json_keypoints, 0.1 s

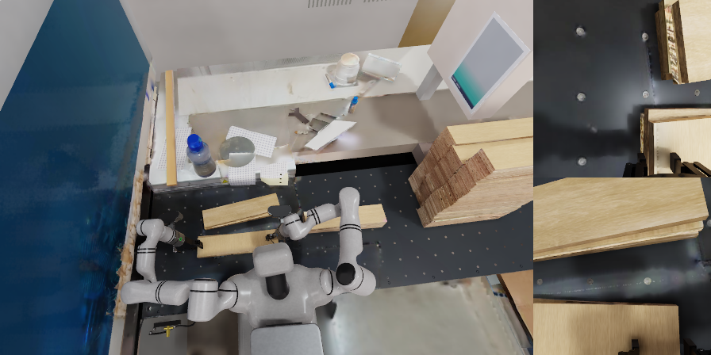R 255 -17 45, 15 20 -97, 3 -98 -19, 51. L 255 338 44, 0 -29 -96, 0 -96 29, 32. Camera -109 29 1288, 49 -3 -87, -11 -99 -2
{"right": {"points": [236.7, -40.8, 161.6, 253.7, 17.7, 52.2, 255.9, -52.3, 38.4]}, "left": {"points": [254.9, 373.2, 158.6, 254.7, 313.6, 51.3, 254.9, 363.2, 36.3]}}

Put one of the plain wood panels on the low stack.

{"right": {"points": [237.4, -38.8, 162.7, 253.7, 18.1, 52.6, 255.4, -50.4, 39.6]}, "left": {"points": [254.7, 369.7, 161.4, 254.6, 310.8, 53.8, 254.3, 359.6, 39.1]}}
